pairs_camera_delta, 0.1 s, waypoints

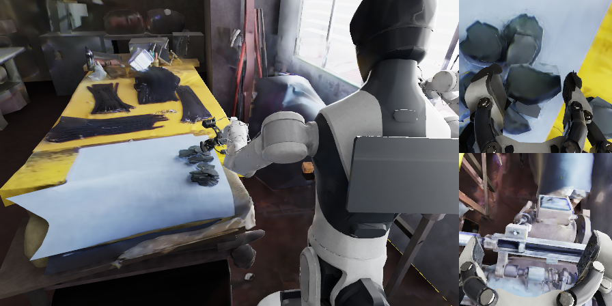R 728 -224 1202, -25 11 96, 95 -15 26, 120. L -118 -37 1482, -60 26 75, 72 -22 66, 69. Camera 780, 1 -86 -51

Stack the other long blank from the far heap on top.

L: position x=+40 y=-13 z=+4 rotation rx=+0.0 ry=+17.6 rz=+10.2 grip=-16
